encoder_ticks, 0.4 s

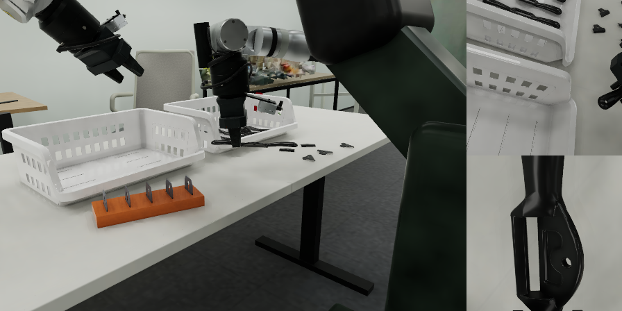R joints -37 -4 49 -89 -15 102 112, 196 19 79, -8 -6 -100, -65 76 0, 20. L joints -43 61 -27 -81 112 73 156, 367 197 239, -4 -75 -66, -95 -19 27, 59. Camera -387 640 307, 66 -69 -30, -73 -69 0
1624,2006,2604,1032,1881,3212,3324,20,1558,2742,1737,1130,3324,2874,3819,59

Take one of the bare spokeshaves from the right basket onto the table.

1602,2009,2645,1200,1860,3055,3326,0,1558,2742,1737,1130,3324,2874,3819,58
